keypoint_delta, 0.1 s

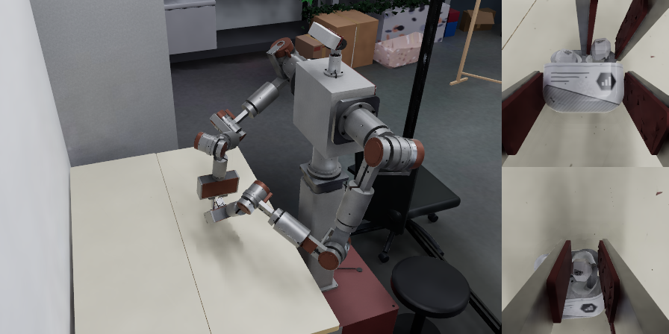R -138 1210 1501, -12 98 15, 92 5 38, 18. L -131 1218 1457, -38 65 65, 86 0 51, 53. Camera 1290, 0 56 83, 100 0 0

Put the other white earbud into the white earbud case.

R499499500506501500497500497 L500498503465497482535497523
